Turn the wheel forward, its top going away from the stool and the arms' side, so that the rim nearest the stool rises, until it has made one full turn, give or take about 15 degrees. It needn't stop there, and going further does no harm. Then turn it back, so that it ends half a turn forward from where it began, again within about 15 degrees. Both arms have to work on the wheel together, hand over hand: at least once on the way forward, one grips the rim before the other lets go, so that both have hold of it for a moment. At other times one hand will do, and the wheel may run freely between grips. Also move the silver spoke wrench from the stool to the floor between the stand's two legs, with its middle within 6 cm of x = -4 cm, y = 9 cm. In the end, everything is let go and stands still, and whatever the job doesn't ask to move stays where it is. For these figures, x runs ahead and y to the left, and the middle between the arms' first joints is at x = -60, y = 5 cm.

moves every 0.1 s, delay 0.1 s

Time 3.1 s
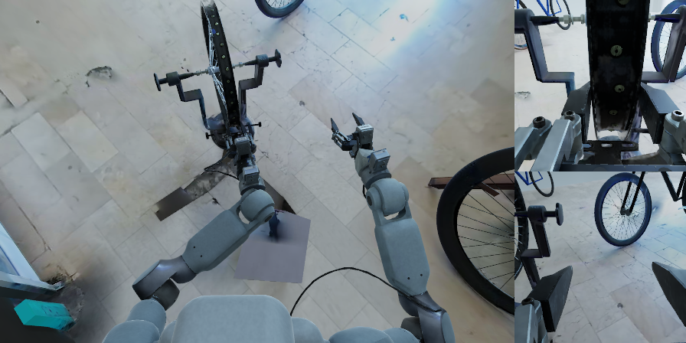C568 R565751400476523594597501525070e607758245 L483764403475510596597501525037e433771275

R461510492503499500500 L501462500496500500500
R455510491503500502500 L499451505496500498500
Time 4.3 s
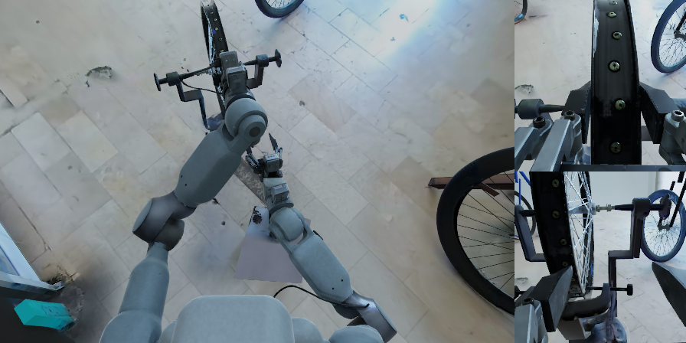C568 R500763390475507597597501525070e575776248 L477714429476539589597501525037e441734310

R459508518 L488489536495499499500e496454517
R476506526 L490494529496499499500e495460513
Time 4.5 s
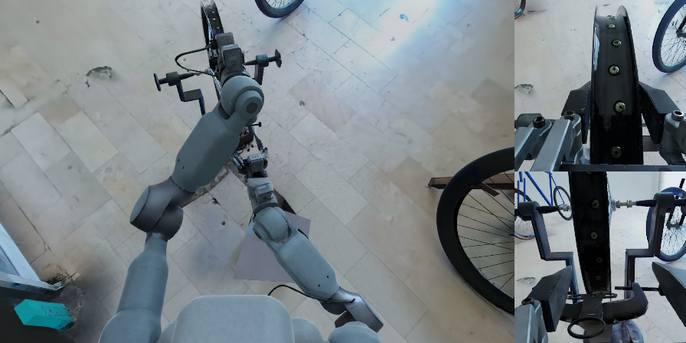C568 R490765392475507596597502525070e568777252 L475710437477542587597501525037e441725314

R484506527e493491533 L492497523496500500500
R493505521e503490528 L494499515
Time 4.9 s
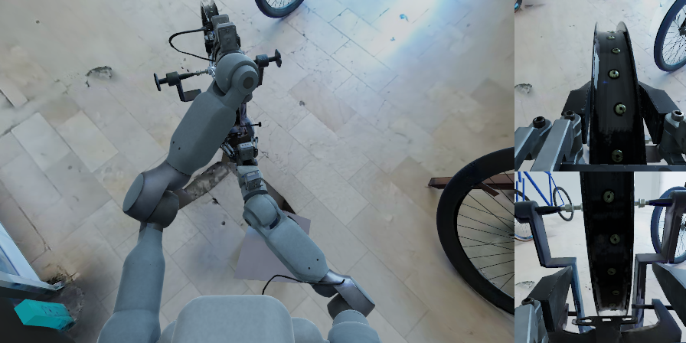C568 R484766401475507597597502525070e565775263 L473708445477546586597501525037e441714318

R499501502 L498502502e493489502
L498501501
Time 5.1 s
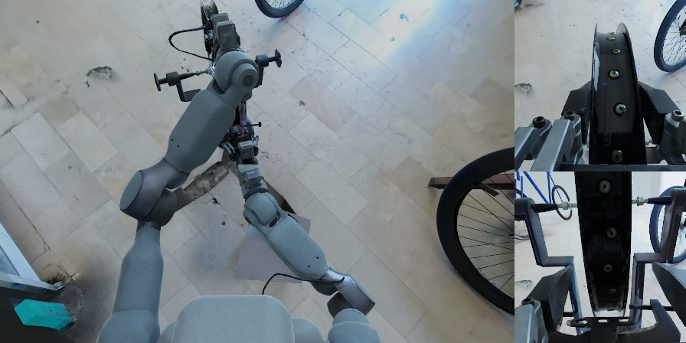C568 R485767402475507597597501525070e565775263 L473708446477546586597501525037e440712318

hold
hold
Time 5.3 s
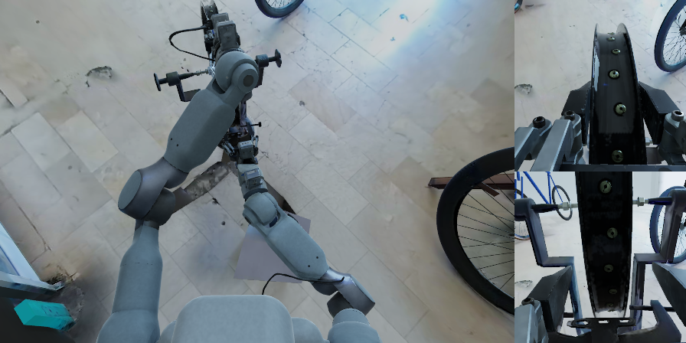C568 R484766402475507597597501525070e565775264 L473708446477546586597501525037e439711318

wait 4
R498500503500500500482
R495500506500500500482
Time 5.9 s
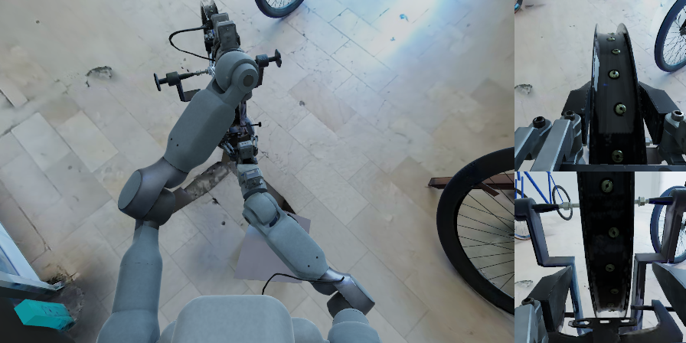C568 R484766402475507597597501525070e565775264 L473708446477546586597501525037e439711318

R497500504500500500469
R500501500500501500477e509494509 Le490486502
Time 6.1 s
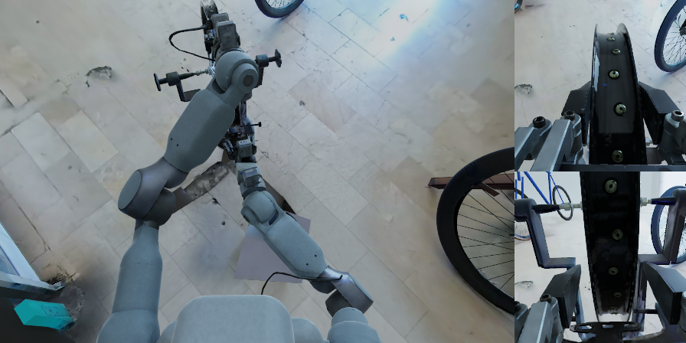C568 R483766403475507597597501525051e564774265 L473708446477546586597501525037e439711318

R501499499500501500486e513493511 L501496497500500500527e487482502
R499496499 L501490494500500501527
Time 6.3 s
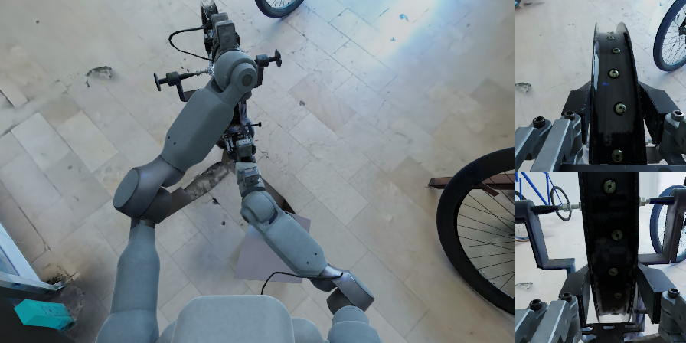C568 R483766404476507597597502524037e565773267 L473709446477547585597501525041e437709318

R500490498499499499500 L502476485502500501519
R500484498498499499500 L504464478503501500505
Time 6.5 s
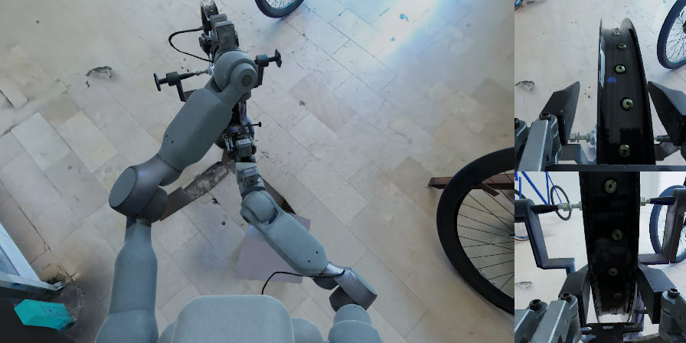C568 R483766404476508597597502524037e566772268 L472708444476547585596502526061e435707318

R501476498498500499506 L495469469504501500500e468493496
R501471498498500499500e508491515 L483477462505501501500e453496492
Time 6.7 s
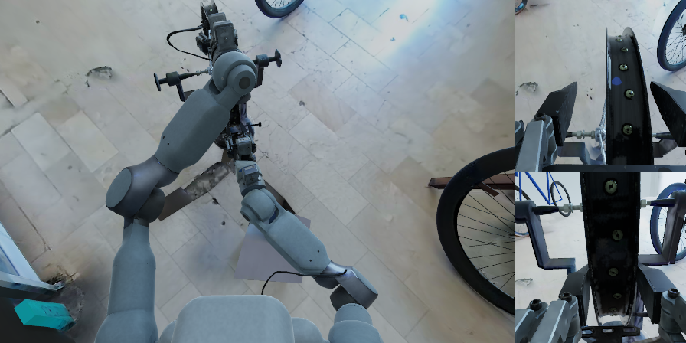C568 R483764403476511596597501524037e567772269 L471702439476547585596501526063e431707318

R500464500497500500500e508487521 L466489454506501503500
R499459502497499499500 L462502448506502502500
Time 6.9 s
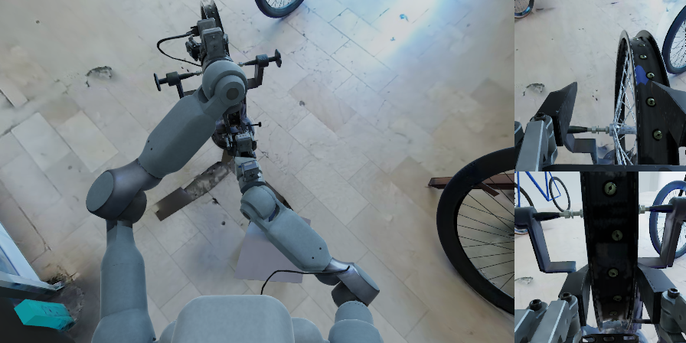C568 R484759403476514596597502524037e568770272 L464699431475544586596502527063e420707316

R499453507497499498500 L462518444506503501500
R498449510496500499500 L464524443507503501500e429516456
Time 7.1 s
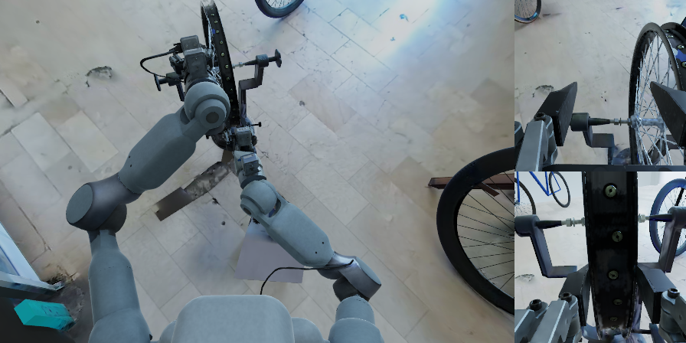C568 R483752404476518595597501525037e568767277 L453702421474540588596502528063e407713310

R496447516495500499500e492472540 L477537442508502502500e437514453
R495450519495500499500e494465544 L488546443509503503500
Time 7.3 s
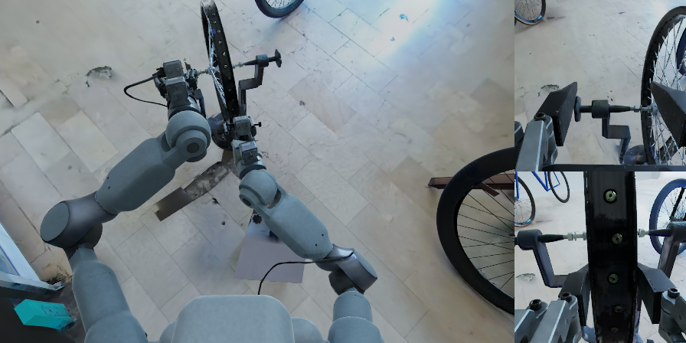C568 R483745405476521595597501525037e566765281 L446706413474537589596501528063e396716303

R494452524496500498500 L509561446508504503500
R493459526495500498500 L515563449508503503500
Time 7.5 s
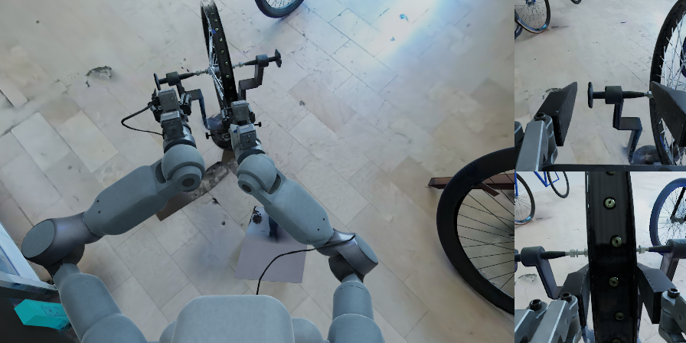C568 R482733410476527593597501524037e564756292 L440717400473528592596501528063e384722292

R492462531495500498500e504440546 L534567458507503502500
R492465534495499497500e503435542 L541566466507502502500e521551486
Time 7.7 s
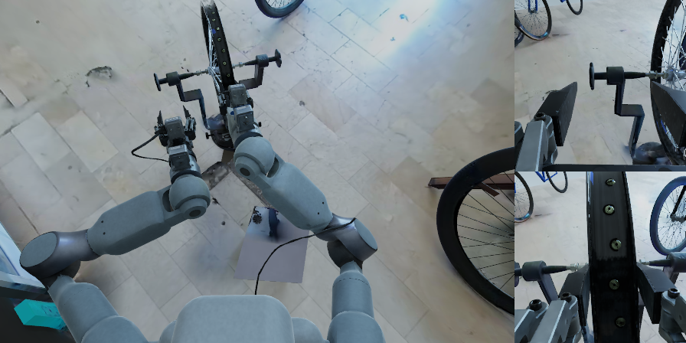C568 R481725416476531592597502524037e563746301 L443730391473521594596501527063e382729286

R491471536494499497500 L557562481505503502500e544566492
R490475537494500497500 L561559492504501501500
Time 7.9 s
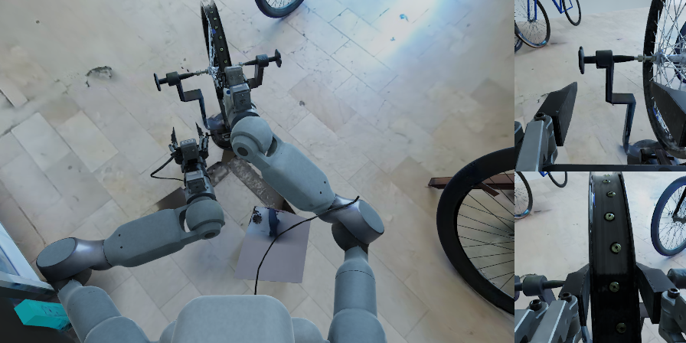C568 R479718423476535591597502525037e564734309 L453742385474514596597501526063e388740284

R491481536495501498500 L562547506503500500500
R491486534495500498500 L561540515503500501500e565541502
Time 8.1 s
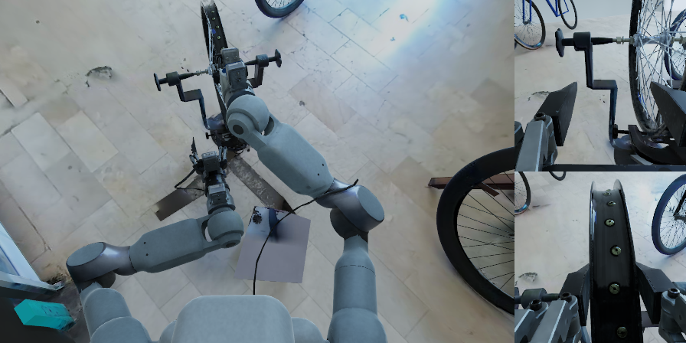C568 R477714430477539589597502525037e561723314 L466752384475511596597501525063e399751284

R492491529495500498500e486455512 L547528526503500501500e558533498
R493494526496500498500 L532529530
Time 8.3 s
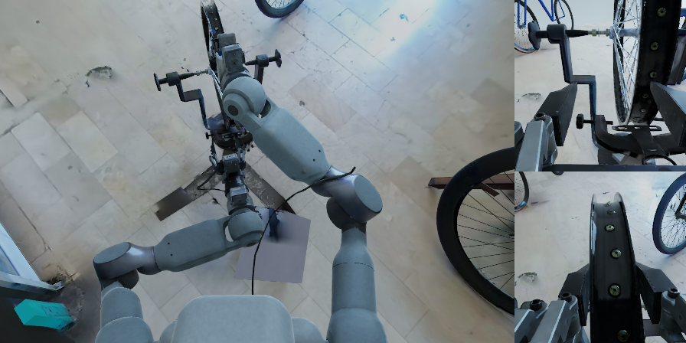C568 R476711435477542588597502525037e558716317 L476757387475507597597501525063e409757284

R495496521497500498500 L510514536
R496498516 L502505537501499500500e520503505
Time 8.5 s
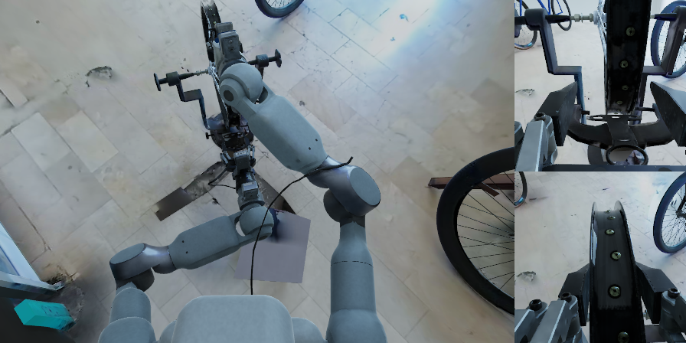C568 R474710442477545586597501525037e554707319 L484765394476509597597501524063e420761285

R497500510e496476502 L495499528502499500488e514504500
R498501506499500499500e501476502 L496501516500499500488
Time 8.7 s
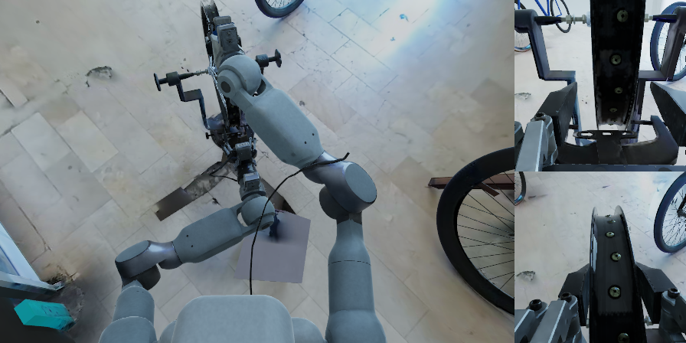C568 R474709444477546586597502525037e552703319 L483765401475507597597501525062e423761286

R499500503 L499500507500500500473
L503496502501500499479
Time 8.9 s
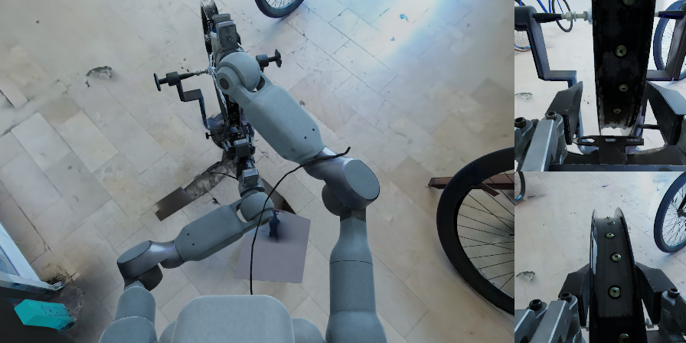C568 R473709446478547586597501525037e553699320 L482767404474508596597502526050e424762286

L503495500501500499486
Re503493500 L501495500e503503497
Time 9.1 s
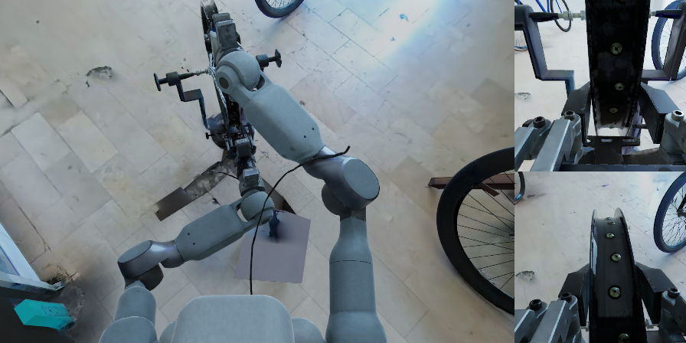C568 R473709446478547586597501525037e552698320 L483767404475508596597502525037e424762286

Re503493500 L501495500e503503497
L500495500
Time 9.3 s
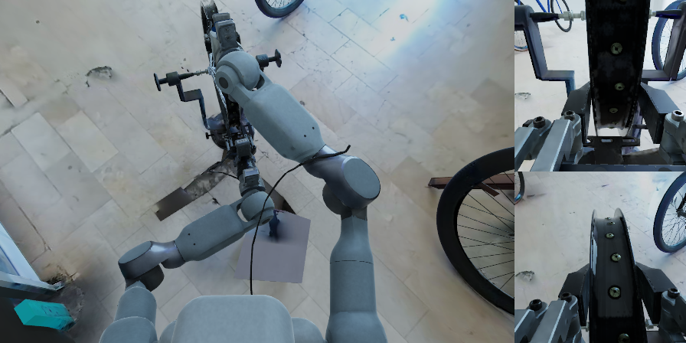C568 R473709446478547586597501525037e553697320 L483767404475508596597502525037e425762285

L500495500501500500506
L500496500
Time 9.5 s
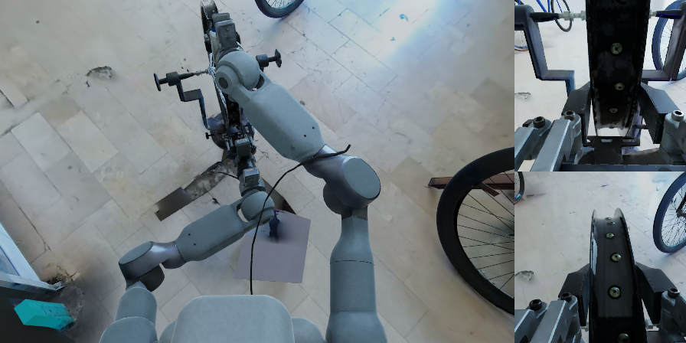C568 R473709446478547586597500525037e553697320 L483767404475508596597502525037e425762285

L500496500
L500496500
R500496496500500501527 L501494500
R502491493500500501527 L501492499
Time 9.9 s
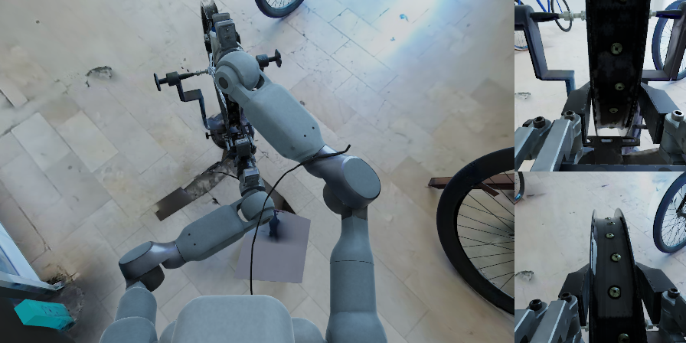C568 R473709445478547586597501525040e553697320 L483766404475507596597502525037e425762285

R509480487501500500519 L501488499499500499500
R518472483502501501505e530480497 L501485499498500499500
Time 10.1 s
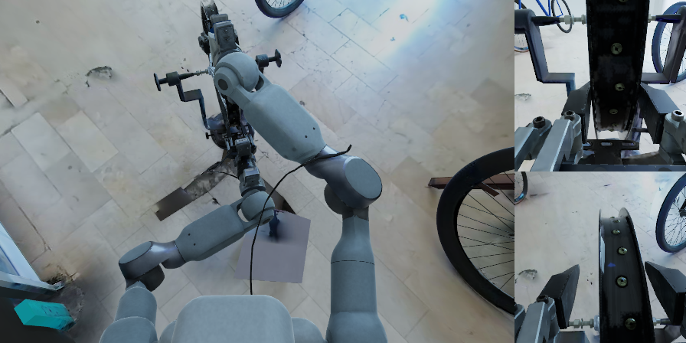C568 R473707443477547585597501526060e555696320 L483765404474508596597502526037e425762285

R531474481504500502500e547481493 L501477499497500499500
R544482481505500499500 L501473499497500499500e506502499
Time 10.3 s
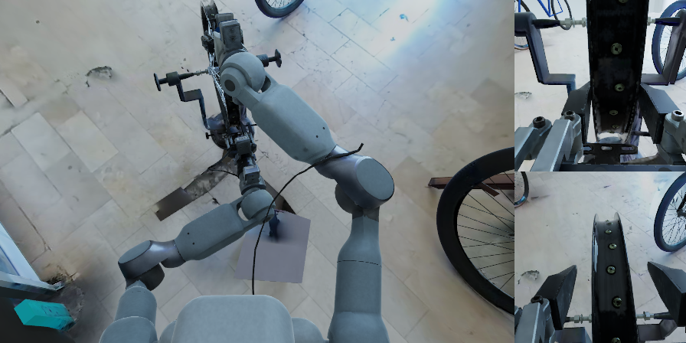C568 R477702439476545586597503525063e562694319 L483762403474510596597502526037e425762286

R560502482504501500500 L501465501497500498500e510502500
R566512482505500501500 L500463503496500497500
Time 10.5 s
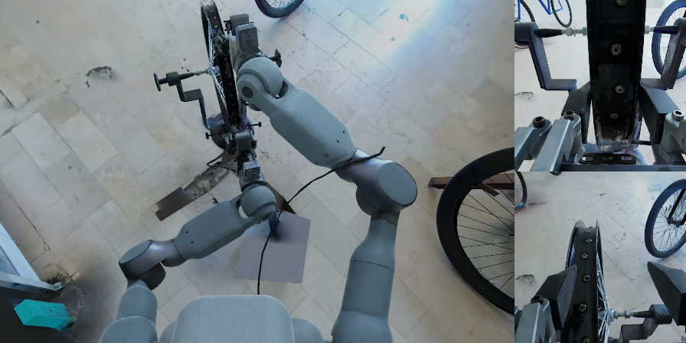C568 R487699436477542588597501525063e573693316 L483756403474513596597502526038e426762286

R568527479505500501500e573511465 L499458507495500497500
R564535475505500502500e569511459 L498452511496500498500
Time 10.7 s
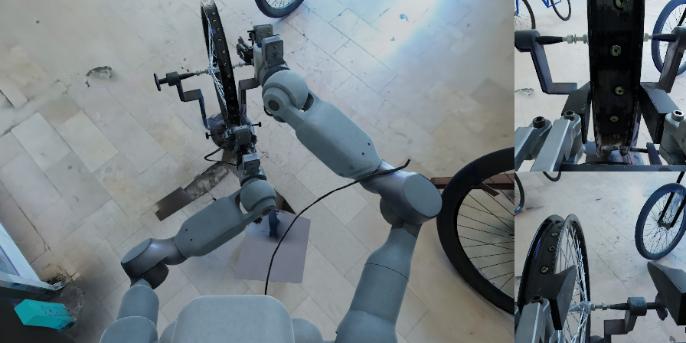C568 R498701433477540589597501525063e584696312 L483752403475516595597502525037e427761287

R552549467506500502500 L496450517496500498500
R542558462507500502500 L495453520495500497500
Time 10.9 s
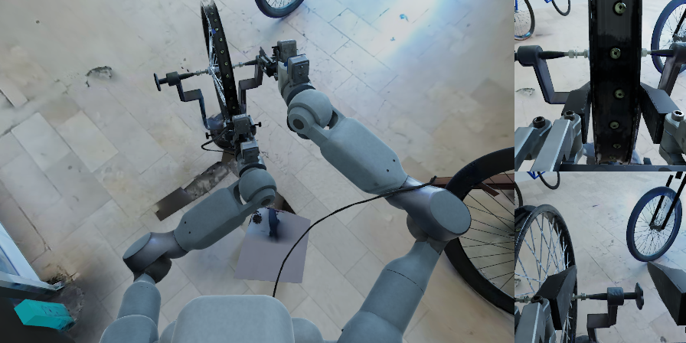C568 R515708427477533591597501524063e601700301 L483741406475521594597502525037e430758292

R524567455506499502500 L494456524494500497500
R514570452506499502500 L493459527494499498500e506463531
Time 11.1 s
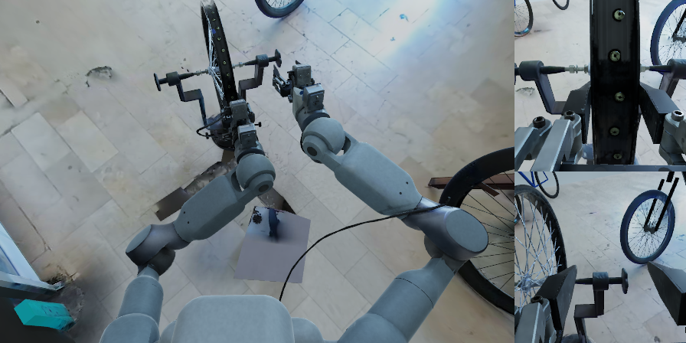C568 R523719420477527593597501524063e610706292 L482732410475526593597502525037e433753297

R495570451506499502500 L492462531495499498500e501457532
R483571452506500503500e502540482 L491464535495500499500
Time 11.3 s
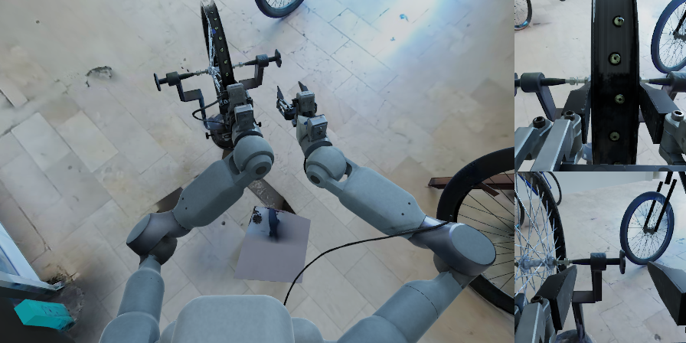C568 R524731411476520595597500524063e615712285 L481724416475531592597501526037e435745303

R462563457505499503500e485545497 L490471537494500498500
R450559462503500503500 L489475538494500498500e501454523
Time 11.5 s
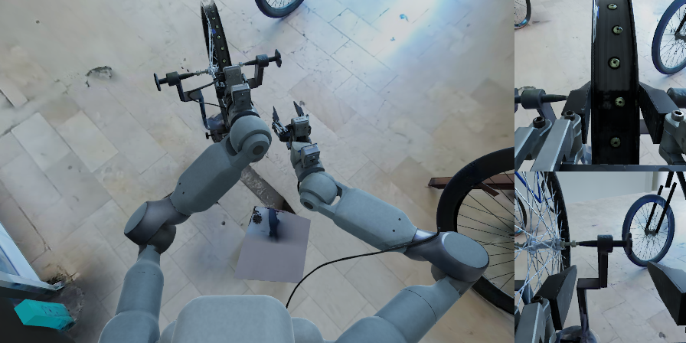C568 R520744402476514596597500524063e614720283 L479717423476535591597502526037e435737309

R440545472503500503500 L489481536494500498500e497453520
R439542479502500502500 L490485535495500499500
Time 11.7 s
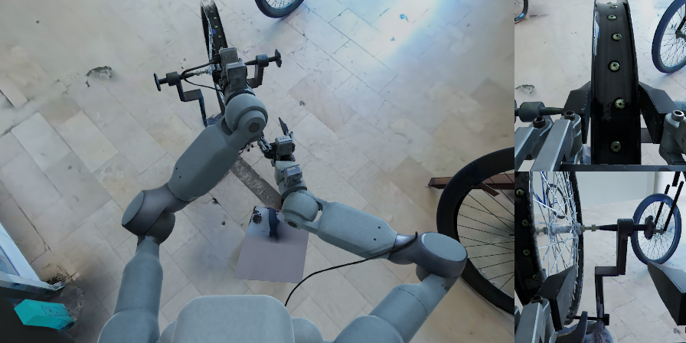C568 R508753395475510596597501525063e608729285 L477713430476539589597501525037e436728313

R449532496 L491491530496499499500
R459528509500500500500e459528512 L492495526496499499500e501465509
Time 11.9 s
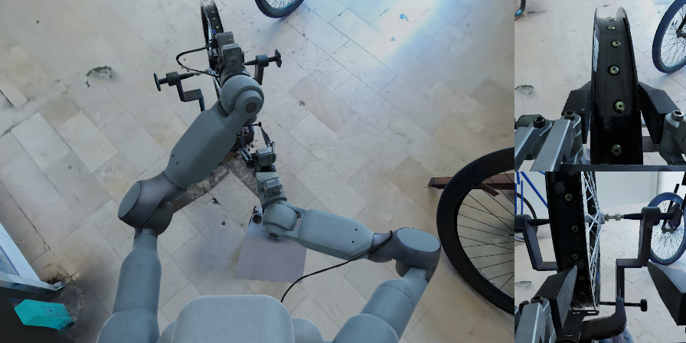C568 R494760392474508596597502525063e598736290 L475710437477542588597501525037e436720316

R475517524e467519509 L493498521496500499500e497467508
R485515531 L494498518
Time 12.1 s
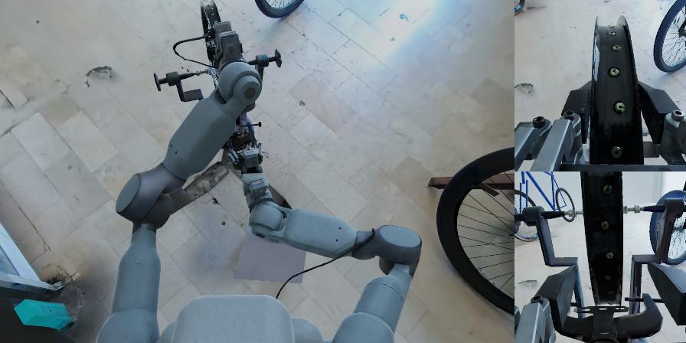C568 R486763394474507596596502526063e591741292 L474708442477545586597501526037e437714317

R496508528500502500489 L496500511498500500500
R501504520500502500489 L498502506e497483502
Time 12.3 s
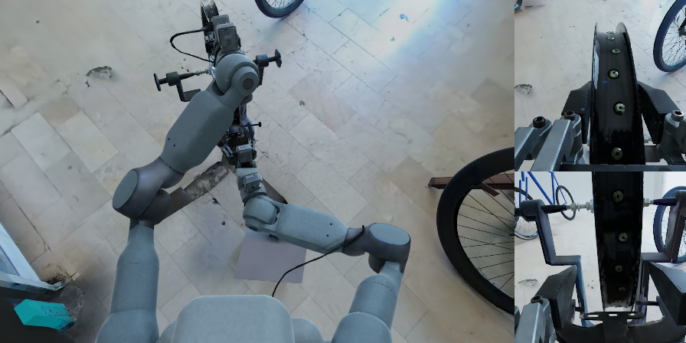C568 R483766400474507596597501526061e586743294 L473708445477546586597501525037e436709318

R503503510500501500473 L499502503e493483502
R503501504500501500478 L499501502
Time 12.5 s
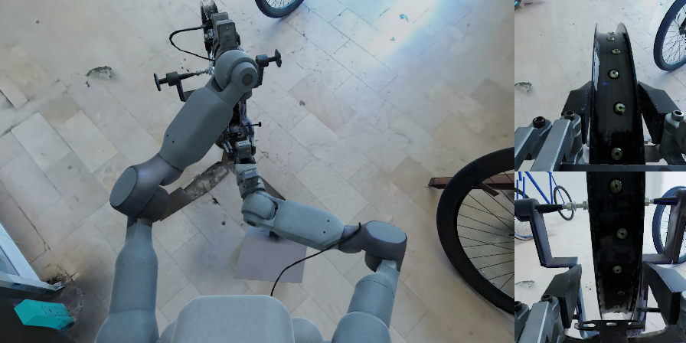C568 R482766403475507596597501525051e584743295 L473708446477547585597501525037e436706319

R503501501500501500486 L500502501
L500502501
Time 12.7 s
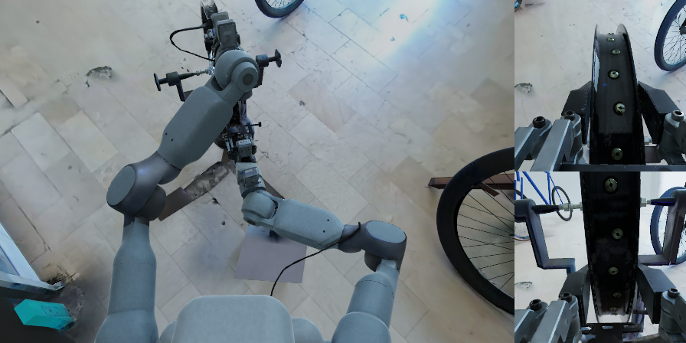C568 R483766403475507597597501524037e584743295 L473708446477547585597501525037e435705319

L500502501
L500502501
R500501500500500500506 L500502500
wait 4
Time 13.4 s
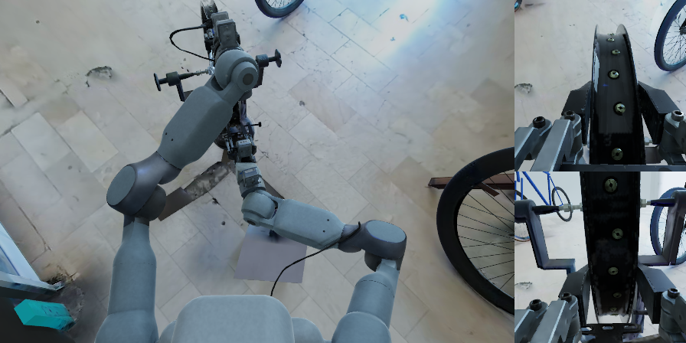C568 R483766403476507597597501524037e584743295 L473708446477547585597501525037e435705319

hold
R500498499 L500499498500500500527
R501495499499500500500 L501496497500500500527
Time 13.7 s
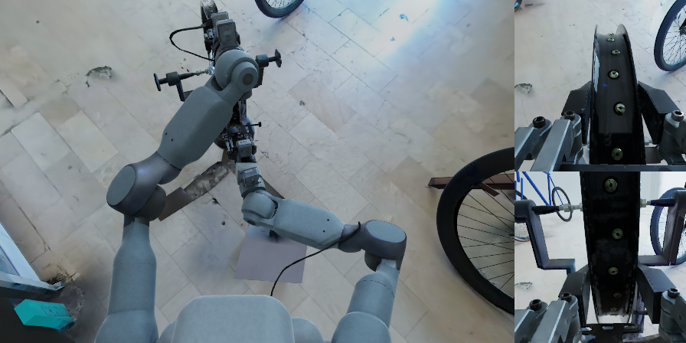C568 R483766403476507597597501524037e584743296 L473708446477547585597501525040e435705319

R501486498497500499500 L502487491501500500520
R501479498497500499500 L503479486502500500505e485483500
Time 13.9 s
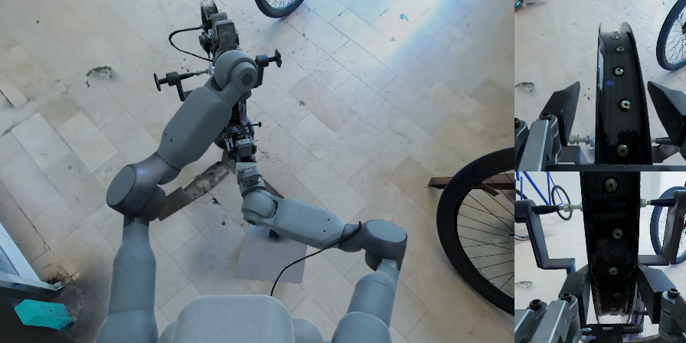C568 R483765403476508597597501524037e584742296 L472707445476547585596502526061e434705319

R500468498497500500500 L495475479e472482497
R500462499496500499500 L483471475503501502500
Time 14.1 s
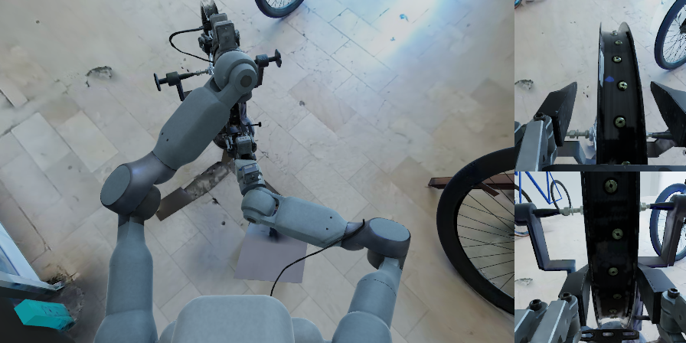C568 R483762403476512596597501524037e585740297 L472705442476547585596501526064e430703318

R499451504496499499500 L472477473503501501500
R498445508495499499500e500484510 L464484471503502501500
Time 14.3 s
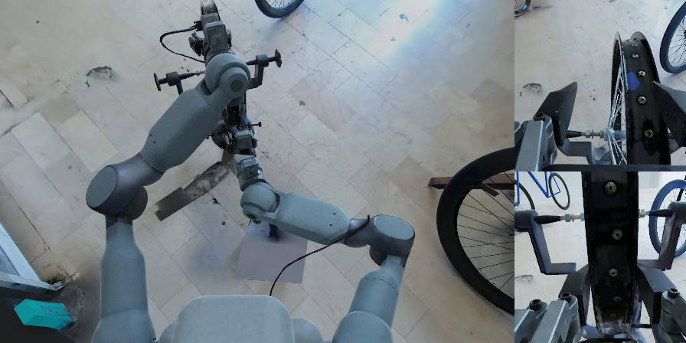C568 R484755403476517596597501524037e587737298 L466700437476545586596501527064e423702317

R497440515495500499500e493483513 L458491474e445493481
R495438521495500500500 L458494478e446487478
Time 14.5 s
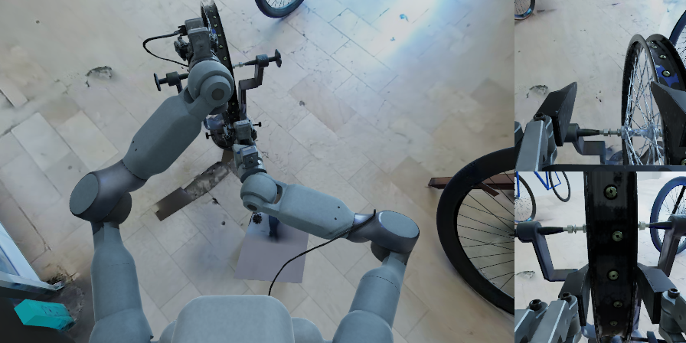C568 R483746405476522594597500525037e586733301 L456698431476545586596501526064e413703314

R493442528495500499500 L463492483
R493447533494500498500 L470494485
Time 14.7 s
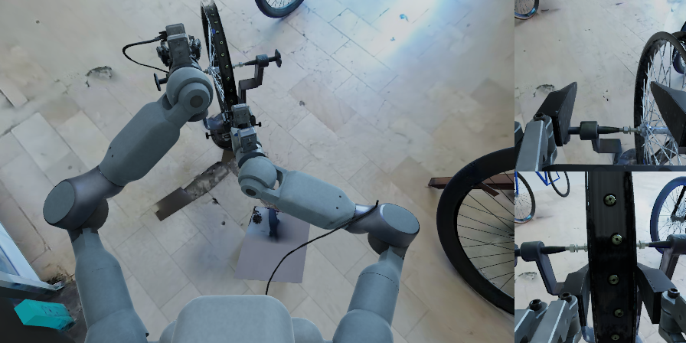C568 R483737408476526594597501525037e585729303 L449698428476544586596502527064e404701311

R491453538494500499500 L478498489
R490458542494501499500 L482499492e475484484
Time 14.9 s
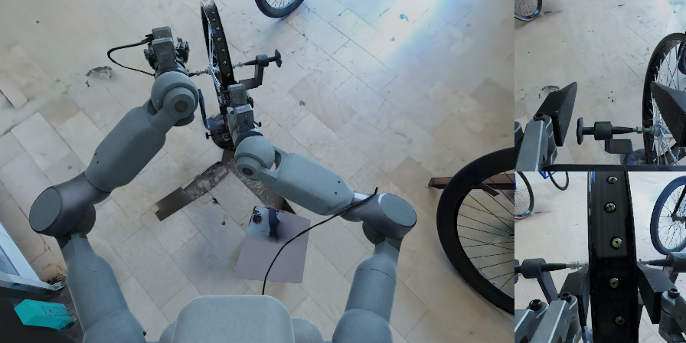C568 R481725416476532592597501525037e579721309 L440697425475544587596502526064e396700306

R489466544493501498500 L491499494e480478487
R489472544493500498500e468452518 L492495496
